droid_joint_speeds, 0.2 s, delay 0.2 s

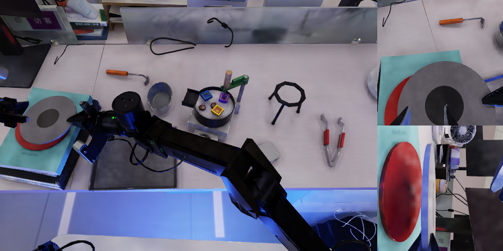R joints 54 147 116 23 -28 -93, 337 320 154, 11 99 -13, 2 12 99, 5. L joints 36 73 68 -44 34 34, 328 411 236, 74 -16 -65, -21 -98 0, 29. Camera -2 9 722, 51 2 -86, 4 -100 0

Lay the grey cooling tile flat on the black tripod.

[0.00, -0.01, -0.02, 0.01, 0.00, 0.00, 1.00, 0.00, 0.00, 0.00, 0.00, 0.00, 0.00, 0.65]
